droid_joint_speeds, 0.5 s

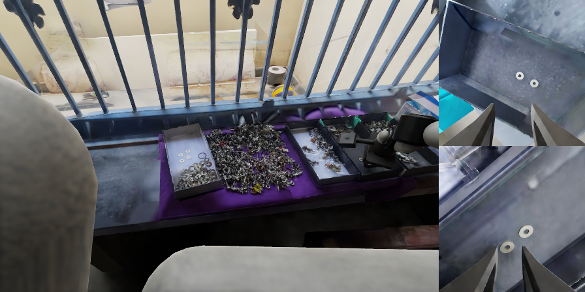R joints -46 64 -62 -92 3 39 -37, 504 -404 24, 25 -17 -95, 87 -38 30, 23. L joints -58 93 -71 -96 41 30 -26, 387 542 131, 32 14 -94, -49 -83 -29, 35. Torso joints 560. Base. Camera 62 61 549, 69 1 -72, 2 -100 1

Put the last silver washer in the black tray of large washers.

[-0.09, 0.05, 0.00, -0.10, 0.01, 0.01, -0.04, 0.75, 0.00, 0.00, 0.00, 0.00, 0.00, 0.00, 0.00, 0.61, 0.000, 0.000, 0.000, 0.000]
